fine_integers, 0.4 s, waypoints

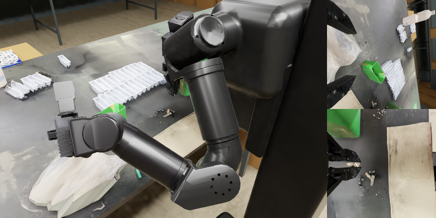R 392 -52 88, -2 0 -100, -7 100 0, 12. L 263 447 205, 75 -30 -59, -37 -93 0, 103. Camera -404 630 740, 64 -50 -58, -62 -79 0
39241,-5156,8769,1061,-31246,36,1156,26267,44719,20516,26147,-4938,13180,10300

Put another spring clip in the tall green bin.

40432,-5626,9793,778,-31443,-89,0,26268,44719,20516,26147,-4938,13180,10300
